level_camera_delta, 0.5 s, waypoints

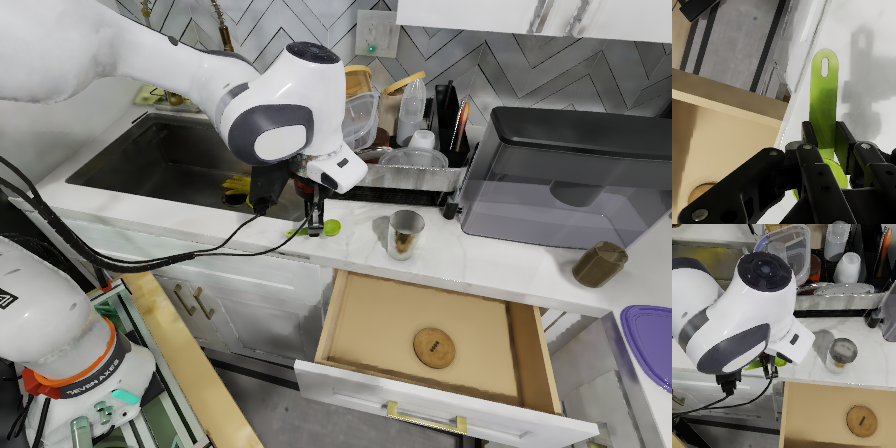R -45 489 443, -6 100 5, -9 -5 99, 19. Camera 782, 0 73 68, 100 0 0

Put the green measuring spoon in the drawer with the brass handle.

R601589370491502503481
